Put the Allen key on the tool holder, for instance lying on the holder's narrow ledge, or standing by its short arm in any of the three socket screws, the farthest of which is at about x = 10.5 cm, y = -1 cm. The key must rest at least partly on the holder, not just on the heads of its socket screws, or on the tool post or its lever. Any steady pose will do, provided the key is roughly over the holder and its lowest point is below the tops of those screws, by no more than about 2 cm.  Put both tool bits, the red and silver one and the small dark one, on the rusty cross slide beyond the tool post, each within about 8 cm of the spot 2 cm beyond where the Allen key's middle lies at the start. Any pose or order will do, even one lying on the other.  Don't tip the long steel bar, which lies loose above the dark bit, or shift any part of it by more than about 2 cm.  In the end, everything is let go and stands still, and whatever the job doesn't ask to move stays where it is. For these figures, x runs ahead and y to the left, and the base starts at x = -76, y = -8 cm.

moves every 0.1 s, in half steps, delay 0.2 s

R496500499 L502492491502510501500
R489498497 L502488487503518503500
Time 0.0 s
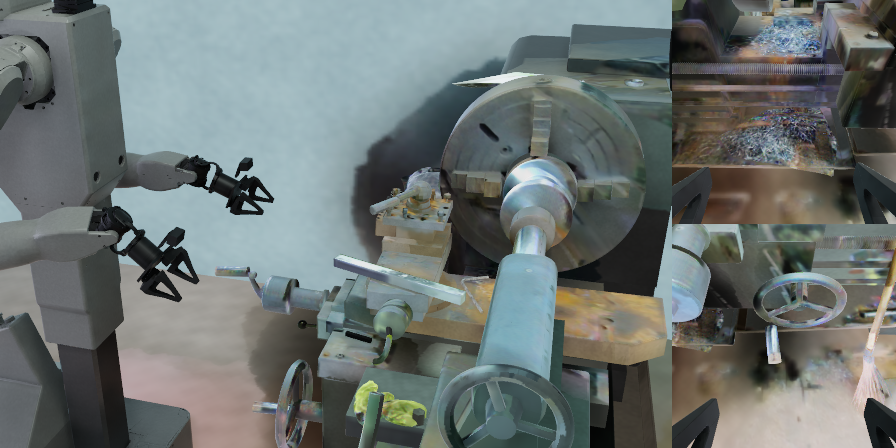C525 R417735658575562477472499404089e270722675 L453735777590537476474500403089e299723816 E500538

R482498497500504500494 L504474478506534505500
R478498496501504502494e478484475 L508464469506544505500
R474498495502506501491e473480466 L511456468507552504500
R472496491500504500495 L515452466509554504500
R466498491498504501489 L513448461510560505500e628482623
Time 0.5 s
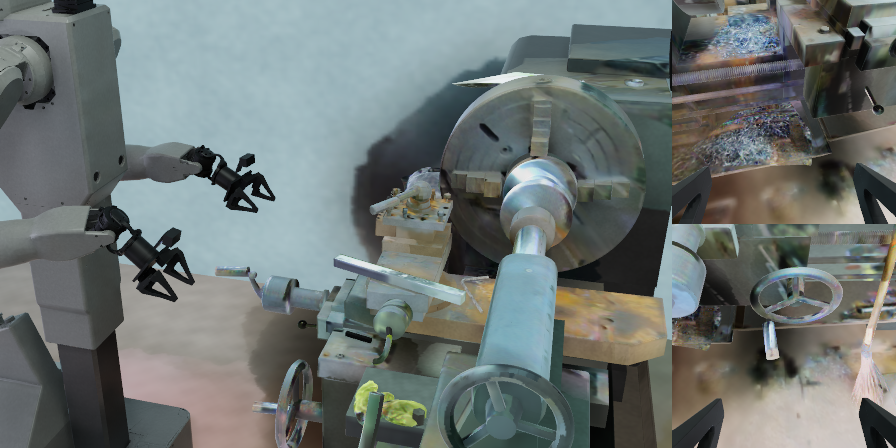C525 R414735658574563476470500405082e267721674 L452731770579541455450501413089e307723828 E500538

R463500496501506502492 L512444457512564505500e647472624
R459500495502508501487e460474485 L513440452512568505500e667460622
R456498492502508501492e457468475 L513438450514572506500e687448618
R454498493501504502486 L514434448517576508500e708434612
R453498489499506502491 L518426447520580505500e725420599
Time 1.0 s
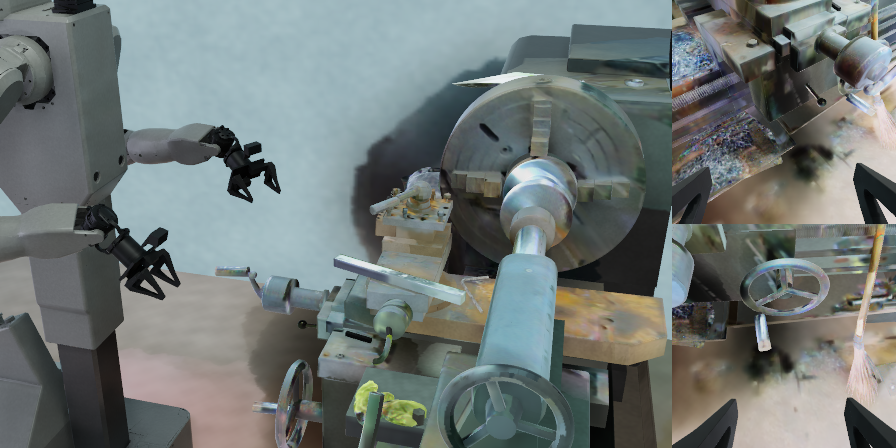C525 R406735657573563473466500406063e260716670 L453721761555546430421504439089e330720849 E500538

R457498494502508501487 L519420444522584504494e739406584
R457498496502508501493e461468488 L521414444526586503494e751396562
R461498495502508499490e463468482 L522406439530590502489e762384540
R465498494500504500494 L523396435535596500493e775374515
R471500494501504502492 L525384430541602498487e790362488
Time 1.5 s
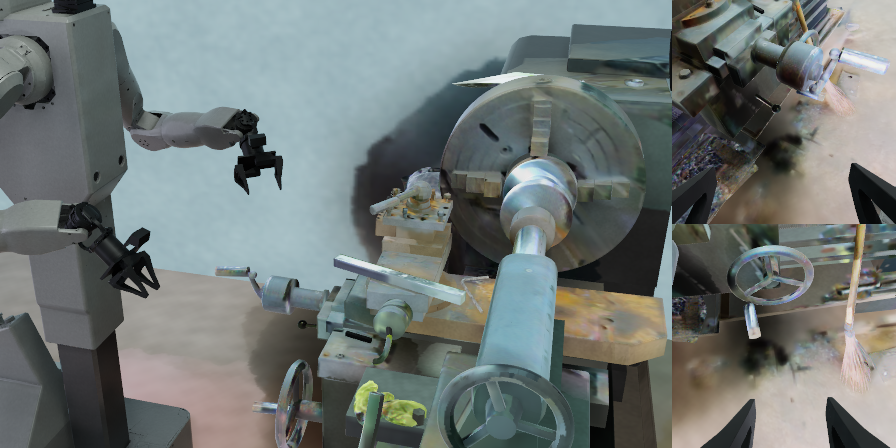C525 R397734655571564470461500408042e250710668 L453712751525553419404505474081e358712860 E500538

R472500498 L530372425548610494491e807348460
R478498496500504500495 L532360418557616489482e822332431
R480498495 L536346410564624485487e837312404
R485500498501504502500e488488495 L540332403574632481480e851286376
R489498499e492490494 L543318396583638476487e863256350
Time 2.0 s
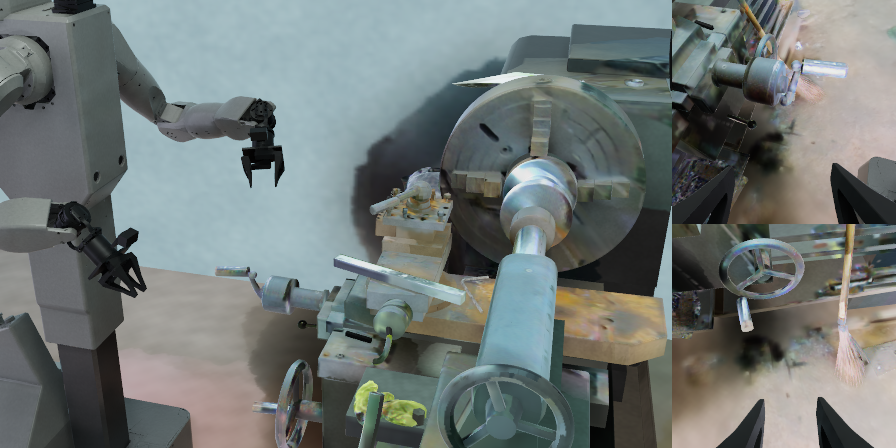C525 R391734654570564468459499409031e245705667 L453705741502558419400506501056e379706859 E500538

R496496499 L546310395588642472483e861232332
R498496499 L548302394594646466490e860208313
L551304402594640466490e844198316
R495504497 L553306410594636464500e826188317
R498504499 L553316424592626465500e800200327
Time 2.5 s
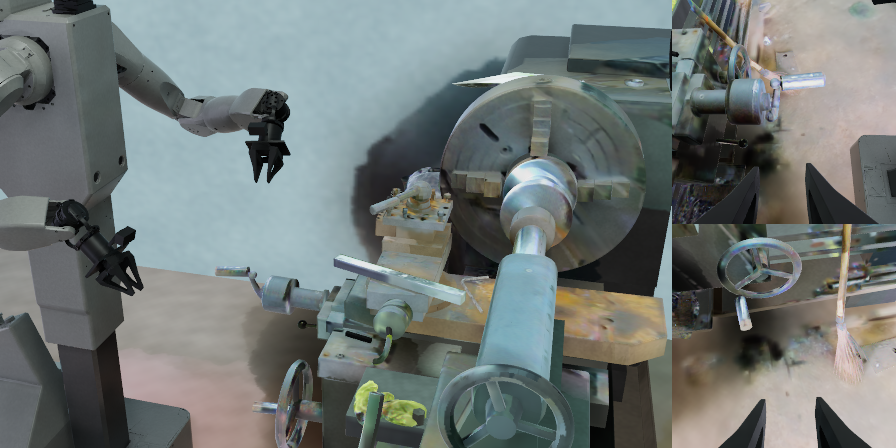C525 R389733654569564467458499409030e243704666 L453699732486563424404508525028e396699853 E500538

L554326436586616467500e773216337
L554338449582606468500e747232349
L553350461578594467500e722248362
L552362472572584469500e698264378
L551372481566574470500e674282391
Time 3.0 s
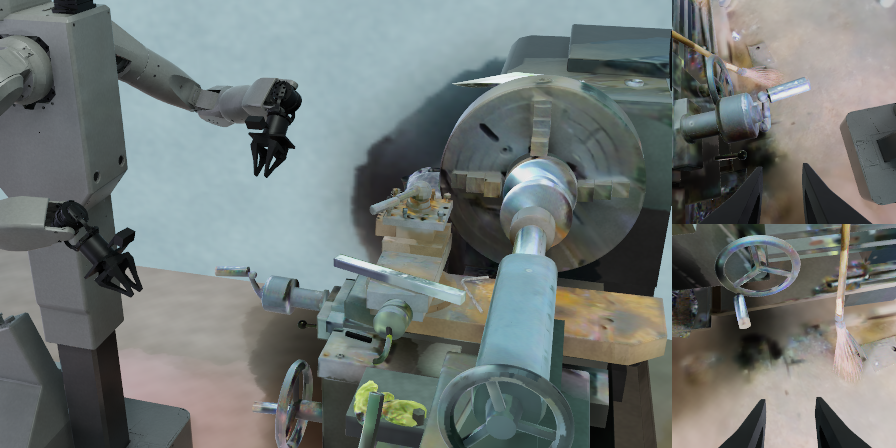C525 R389734653569565467457499410030e243704666 L453692725472571435412509547025e412690846 E500538

L551384489561564474500e651302404
L548396494555554475500e628322417
L545406497548544478500e606344429
L540418501538534481500e585368442
L536430502531526485500e566392454
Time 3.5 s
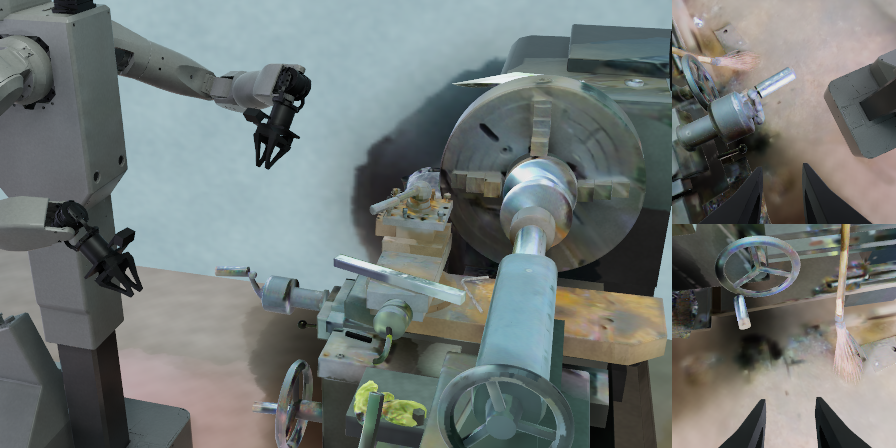C525 R389733653569565467457499410030e243704666 L455685722465581453425505565025e426676838 E500538

L529444500521518488500e548418465
L522458498512510490500e531446476
L513472494503502495500
L505490494
L499504496
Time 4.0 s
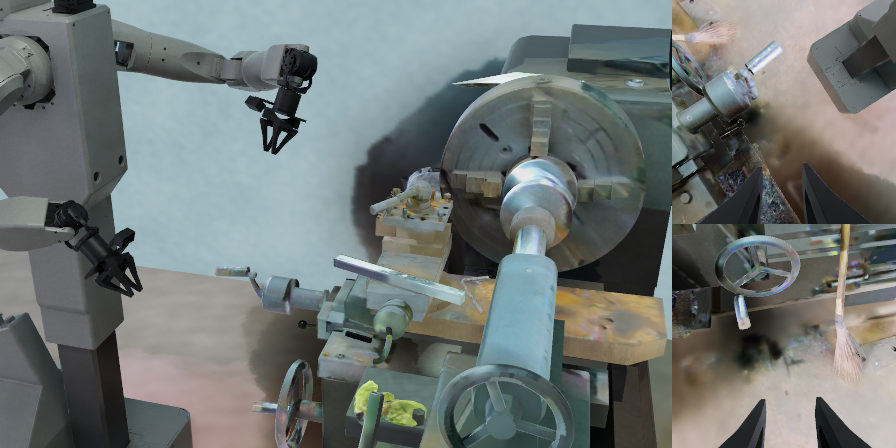C525 R389734653569565467457499410030e243704666 L460675722467590471434501575025e435662832 E500538

hold
hold
hold
Le505472509
Le511444522
L502490501e514424527
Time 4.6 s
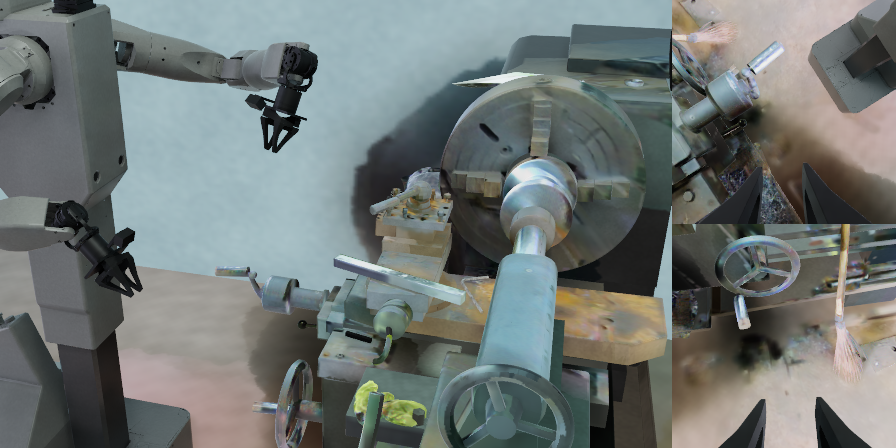C525 R389734653569565467457499410030e243704666 L460676722467590471434500575025e436660832 E500538

L514476504e512416528
L507484504e512410526
Le509410524
L499504502e508406521
L504498505e506402519
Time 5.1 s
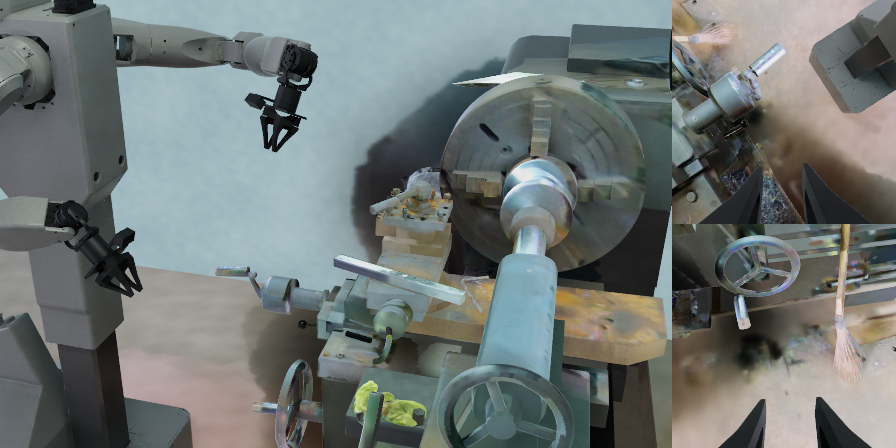C525 R389734653569565467457499410030e243704666 L460675722467590471434501576025e438647836 E500538

L507490504e504396515
L507490504e501394512
L504496505e500394506
L502502506e499396502
L503500503e497394497
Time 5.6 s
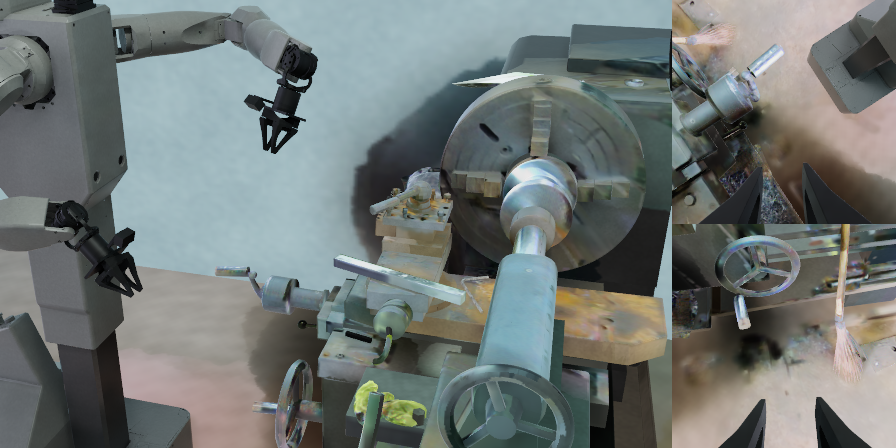C525 R389734653569565467457499410030e243704666 L459675721467590471435500576025e439630838 E500538

L505496503e493392492
L504494501e495412491
L503496503e498438494
Re498456499 L502506506e499452498
R498494501 L499512511e501452498
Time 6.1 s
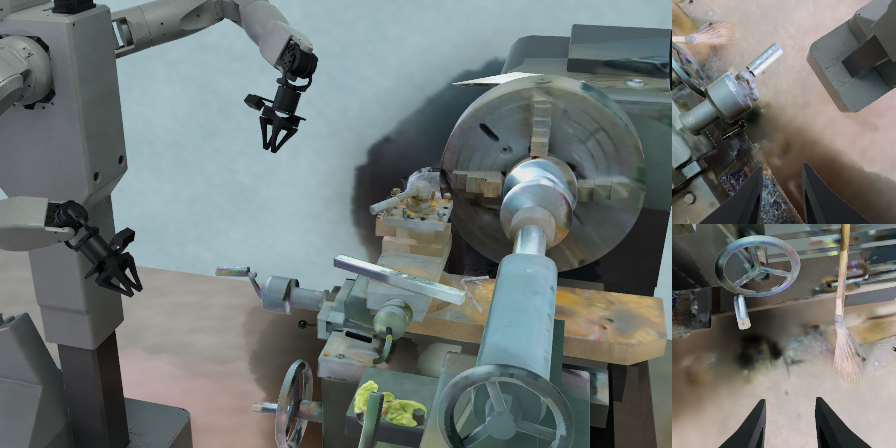C525 R389734653569564467457499410030e243703666 L460674721467590471435501576025e439613838 E500538

R500488500 L498504507e503454497
Re500436500 Le505458494
Re502426499 L501496498e507458494
Re502424501 Le507462494
Re502432506 L499510504e505472494
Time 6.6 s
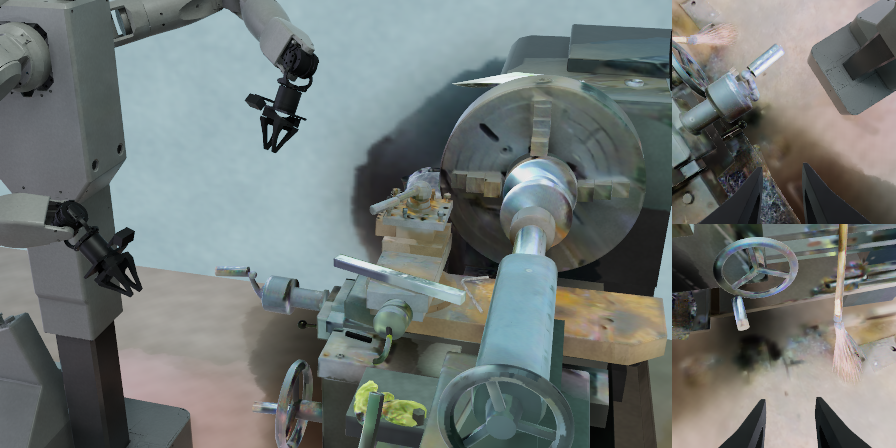C525 R389733653569565466457499410030e243695666 L460674722467589470434500575025e439607838 E500538

Re502452506 L499510504
L500504500
R500506500 L499504498
R501512502 L500510500
R498514501 L500512500
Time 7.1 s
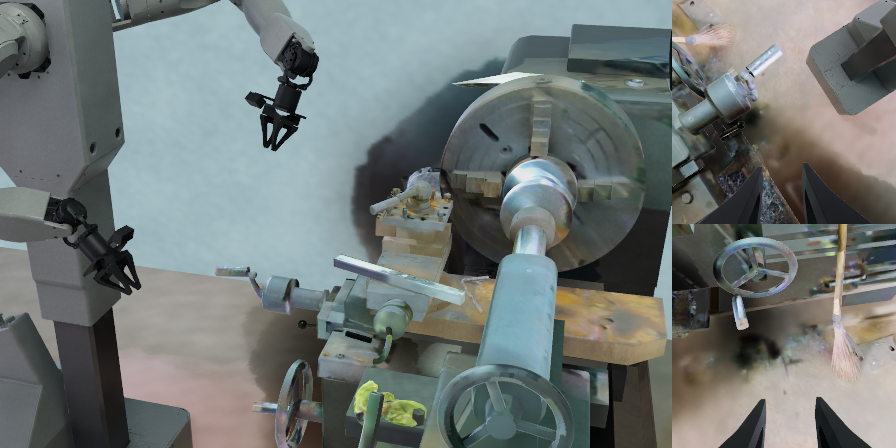C525 R388732653568565466457499410030e243685666 L459674722466589471434500575025e440602837 E500538

R498508501 L500508500
hold
hold
hold
B505500500
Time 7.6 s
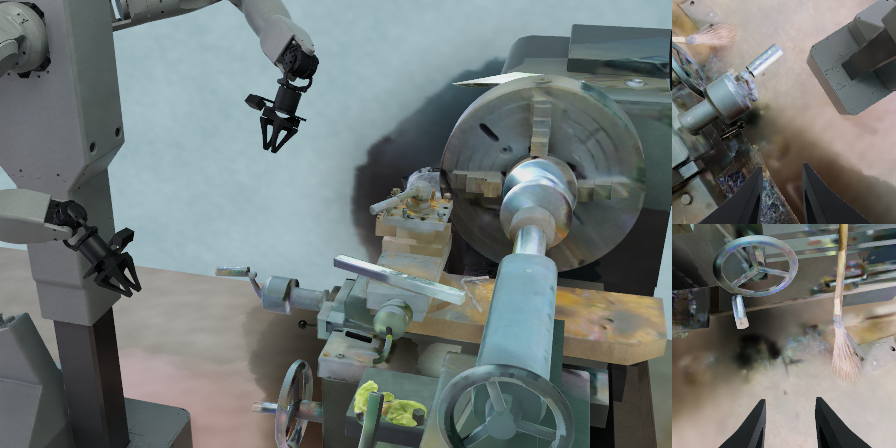C525 R388733653568565466457499410030e244685666 L459675722466589471434500575025e440602837 E500538

B510501500
B514501500
B518501500
B519502500
B520502500
B520502500
B520502500
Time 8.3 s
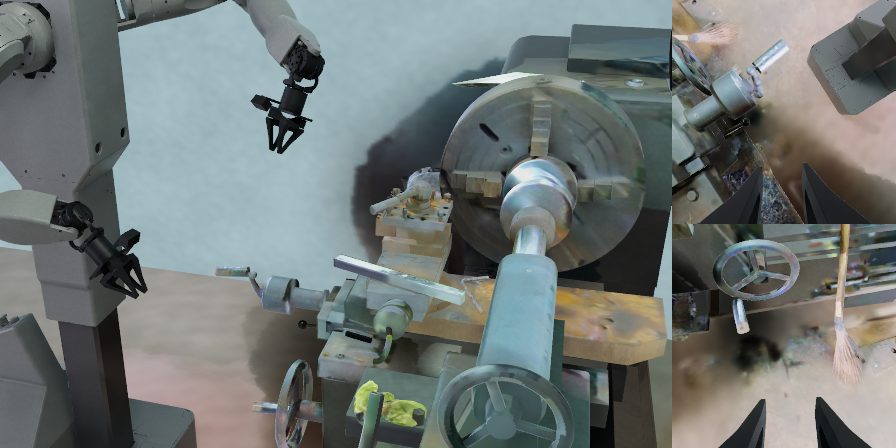C525 R392733652569565467457499410030e247685665 L464675721466589471434500575025e444602836 E500538

B520502500
B520503500
B520503500
B520503500
B520503500
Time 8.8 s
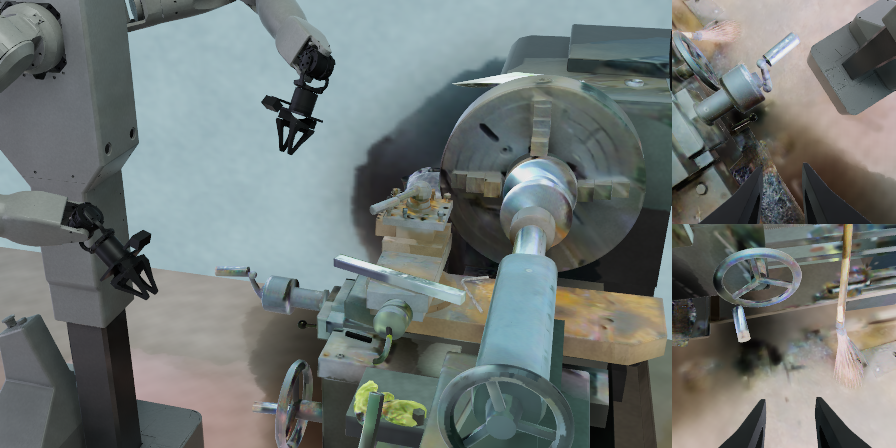C525 R399733650569565467457499410030e254685664 L470675719466589471434500575025e450602834 E500538

B519502500
B519502500
B519502500
B520502500
B520503500
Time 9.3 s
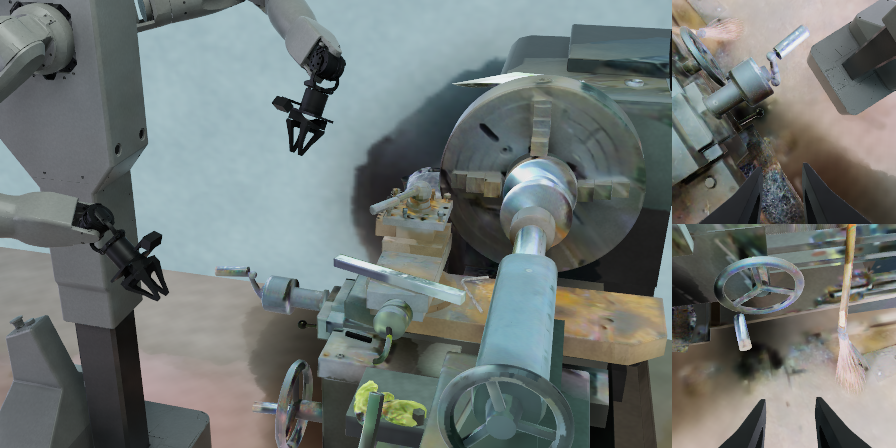C525 R405733649569565467457499410030e260685662 L476675718466589471434500575025e456602833 E500538

B520503500
B520503500
B520503500
B520502500
B520502500
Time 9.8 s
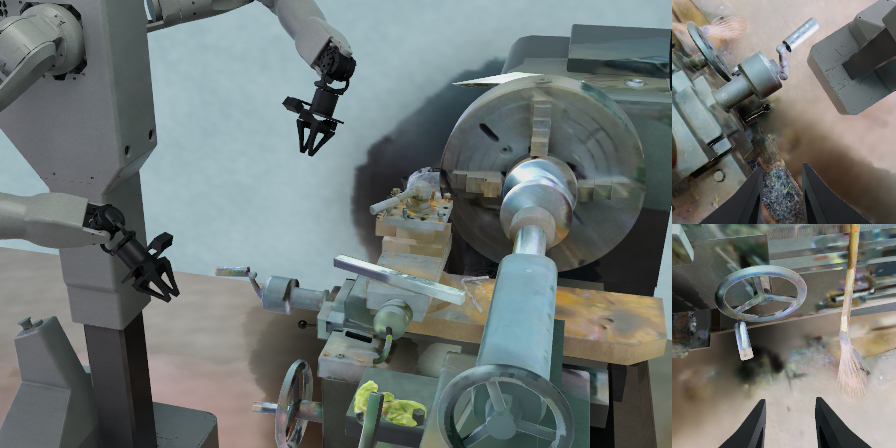C525 R411733647569565467457499410030e266685661 L482675717466589471434500575025e462602831 E500538

B520502500
B520503500
B519503500
B519503500
B519502500
